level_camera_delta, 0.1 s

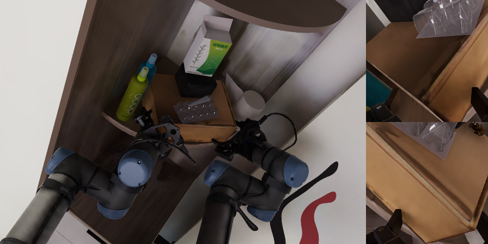R 519 913 744, -37 58 73, 58 -47 66, 88. L 296 909 703, 31 47 83, 74 42 -52, 87. Camera 1415, 31 74 60, 92 -38 0

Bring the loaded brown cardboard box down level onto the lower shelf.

R499499504500500500499 L500500504500500500501
